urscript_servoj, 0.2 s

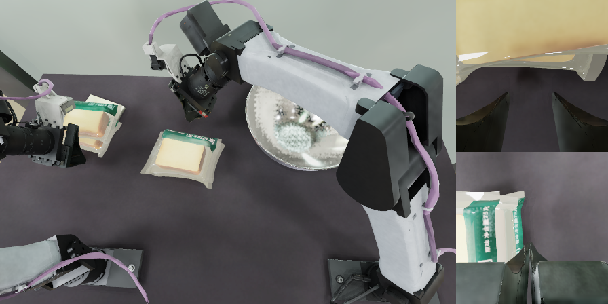R joints 43 134 119 -43 -32 -20, 341 122 97, -5 69 -72, 95 -20 -26, 0. L joints 30 84 45 -31 16 38, 249 424 36, 40 -8 -91, -19 -98 0, 47. Camera 54 1 555, 39 4 -92, 4 -100 -3
servoj([0.7544, 2.3409, 2.0687, -0.7494, -0.5665, -0.3477]) # right
rq_move(255) # right
servoj([0.5204, 1.4724, 0.7772, -0.5475, 0.2717, 0.6668]) # left
rq_move(117) # left

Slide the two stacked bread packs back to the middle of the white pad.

servoj([0.5233, 1.4723, 0.7727, -0.5434, 0.2812, 0.6661]) # left
rq_move(120) # left
